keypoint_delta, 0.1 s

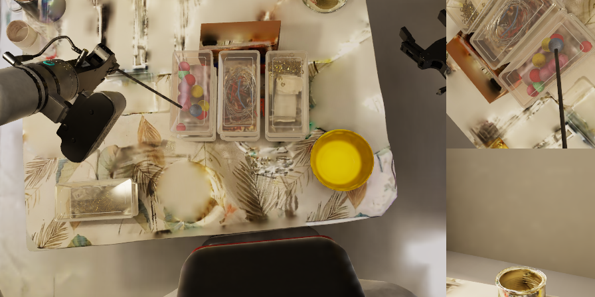R 274 654 302, -37 29 88, 92 -1 39, 64. L -239 603 235, 15 87 46, -64 44 -62, 4. Camera 866, -9 98 16, 100 9 0

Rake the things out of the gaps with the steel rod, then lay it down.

L549488513499485526502491510
